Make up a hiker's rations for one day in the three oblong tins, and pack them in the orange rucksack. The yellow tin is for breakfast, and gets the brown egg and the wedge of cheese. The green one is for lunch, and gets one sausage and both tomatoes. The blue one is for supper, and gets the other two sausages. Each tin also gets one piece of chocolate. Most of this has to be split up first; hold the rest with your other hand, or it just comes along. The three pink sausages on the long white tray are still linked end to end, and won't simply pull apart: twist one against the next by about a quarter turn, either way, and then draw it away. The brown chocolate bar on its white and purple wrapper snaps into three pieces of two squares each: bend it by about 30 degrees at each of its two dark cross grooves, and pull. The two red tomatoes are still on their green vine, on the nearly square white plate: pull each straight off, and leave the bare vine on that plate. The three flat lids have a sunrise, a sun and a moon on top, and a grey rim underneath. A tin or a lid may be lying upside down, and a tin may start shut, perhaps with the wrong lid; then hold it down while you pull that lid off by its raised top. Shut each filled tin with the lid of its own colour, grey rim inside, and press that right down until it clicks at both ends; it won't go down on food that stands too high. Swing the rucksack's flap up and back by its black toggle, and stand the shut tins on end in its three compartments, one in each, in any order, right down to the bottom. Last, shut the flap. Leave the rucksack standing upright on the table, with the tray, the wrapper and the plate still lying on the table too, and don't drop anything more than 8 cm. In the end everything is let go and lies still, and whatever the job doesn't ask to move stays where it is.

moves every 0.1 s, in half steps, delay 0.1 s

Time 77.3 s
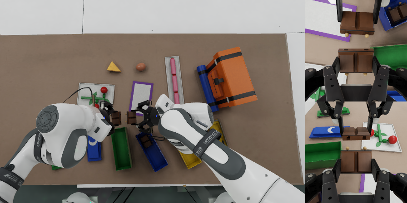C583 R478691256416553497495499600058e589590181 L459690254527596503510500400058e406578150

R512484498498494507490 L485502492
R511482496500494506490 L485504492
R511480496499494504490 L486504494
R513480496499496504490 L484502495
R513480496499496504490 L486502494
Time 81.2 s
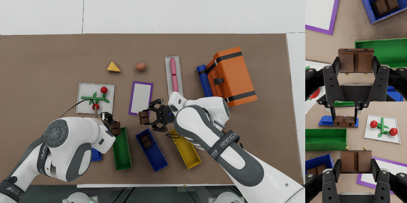C583 R493690255420559491486496599058e593585174 L458693241518598499512497401058e407577142

R610498431509484462490 L499532439501492529490
R613502428508482460490 L502536453502494525490
R617508427508482460490 L502534466503494522490
R610510431507484462490 L499532477504496518490
R615516432508484460490 L499520492504498513490
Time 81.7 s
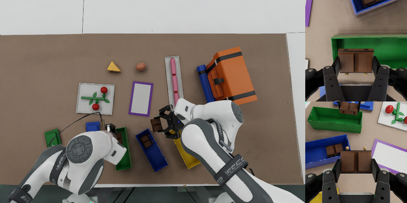C583 R507689247434574486474495596058e593581161 L459700230505600497518497402058e408577138

R616520431510482459490 L501512502507500508490
R611520435509484462490 L503506510506500506490
R604528437507486462490 L504502511506500504490
R595532444507488464490 L504502511506500504490
R587536449506488467490 L504502511506500504490
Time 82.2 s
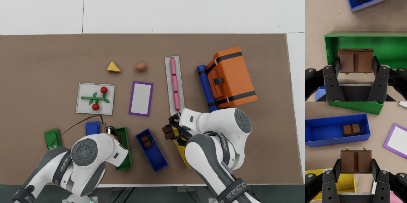C583 R521692239449585484464495593058e592578151 L458702228502600497519497402058e408577138

R578532456505490471490 L505502509506502504490
R565524467505492477490 L506502506
R556522471506494479490 L504504505
R551522477506496479490 L501504504
R548524480507496481490 L499504504
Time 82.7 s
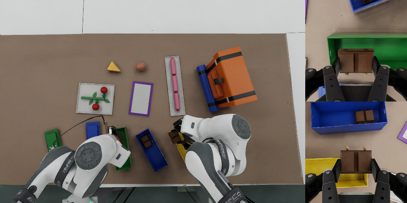C583 R527697234458589483458498591058e592578148 L459702229500600501518501402058e408577138

R546524481507496481490 L499504504
R544524481507496481490
R543524482507496481490
R541522485507496483490
R537518486508498485490 L503496501
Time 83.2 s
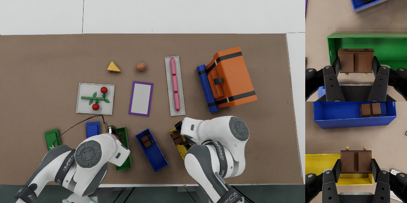C583 R530700232462591483456499590058e592578147 L458703229500600500518500402058e408577139

R534514489506498486490 L503496501
R532510490506498486490 L503496501
R532508490506498487490
R530506490506500487490
R530506490506500487490
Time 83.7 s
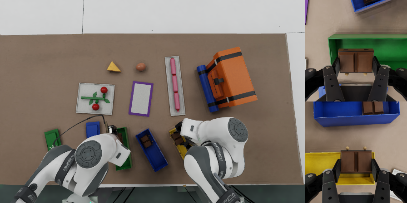C583 R531701232464592483456499590058e592578147 L459702230500600500518500402058e408577139

R529504491505500488490
R523500493504500492490
R513498496
R506498500
hold
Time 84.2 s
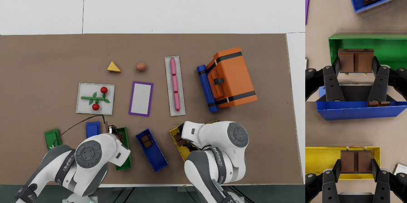C583 R535702231468594485456499590058e591578144 L459702230500600500518500402058e408577139

hold
R497502503
R497502503
R496502501
R496502501
R496502501
R496502501
R496502501
R496502501
R496502501
R496502501
R496502501
R496502501
R494502502
R495500504
R495500504
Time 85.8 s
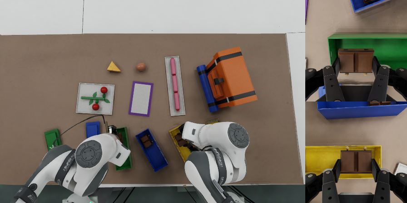C583 R535702230469594485456499590058e591577143 L459702229500600500518500402058e408577139

R495498504
R497498503
hold
hold
hold
